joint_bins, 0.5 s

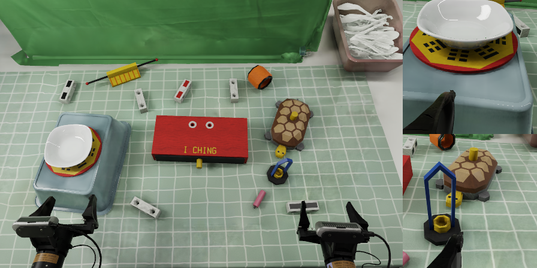R joints -2 0 3 -3 20 -3, 175 -310 131, 94 -5 -33, -2 -100 10, 100. L joints 2 -1 3 -5 18 -2, 181 299 136, 96 1 -28, 3 -100 8, 100. Camera 6 -30 848, 45 2 -89, 2 -100 -2

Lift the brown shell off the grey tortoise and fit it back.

127 228 55 136 143 141 193 111 200 76 107 148 132 204
